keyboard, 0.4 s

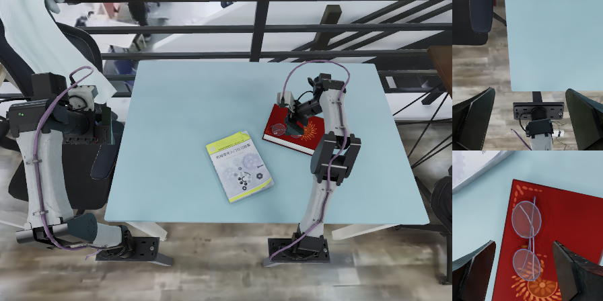R 250 844 546, -63 77 10, 17 0 99, 69. L -374 656 369, 2 89 45, 100 -1 -2, 87. Camera 957, 1 89 46, 100 -1 0

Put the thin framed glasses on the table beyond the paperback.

R> a1 f22 s1 k1 e1 j1
